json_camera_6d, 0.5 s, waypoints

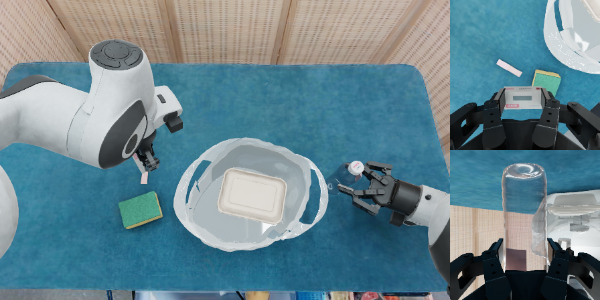R 312 70 780, -87 -33 36, -46 82 -34, 53. L -189 15 710, -13 45 89, 54 78 -32, 46. Camera 848, 1 -38 -92
{"right": {"position": [0.312, 0.070, 0.780], "rotation": [0.182, 0.462, 0.868, -0.457, 0.821, -0.341], "gripper": 0.053}, "left": {"position": [-0.189, 0.015, 0.710], "rotation": [0.832, -0.437, 0.340, 0.539, 0.780, -0.317], "gripper": 0.046}}

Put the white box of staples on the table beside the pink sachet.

{"right": {"position": [0.311, 0.070, 0.780], "rotation": [0.183, 0.461, 0.868, -0.457, 0.822, -0.340], "gripper": 0.013}, "left": {"position": [-0.277, 0.033, 0.821], "rotation": [0.983, -0.045, 0.176, 0.111, 0.918, -0.381], "gripper": 0.006}}
